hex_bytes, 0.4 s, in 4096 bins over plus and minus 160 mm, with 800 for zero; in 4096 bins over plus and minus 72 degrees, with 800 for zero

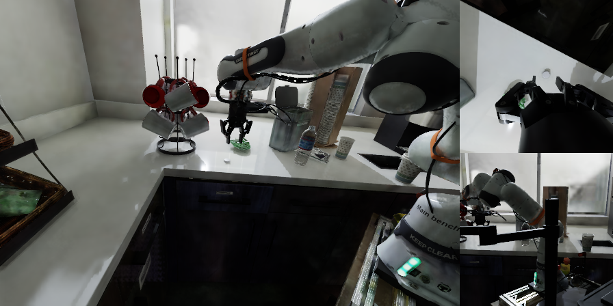R 51 286 736, 1 100 -1, -91 0 -41, 56. Camera 392, 5 42 91, 99 -11 0

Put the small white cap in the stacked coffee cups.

7F580A94C8038018035EA
